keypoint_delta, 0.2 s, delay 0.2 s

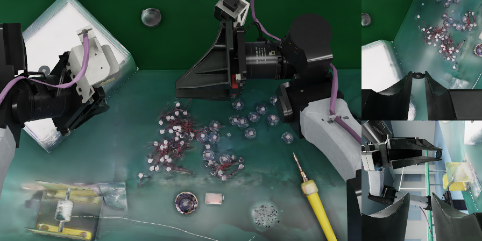R 9 761 283, -100 0 -2, 0 100 0, 33. L -118 794 268, 71 62 34, 43 -1 -90, 19. Camera 945, 1 96 29, 100 -1 0

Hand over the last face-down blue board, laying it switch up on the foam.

R512507506500506500501497498 L478509538450544510461538487
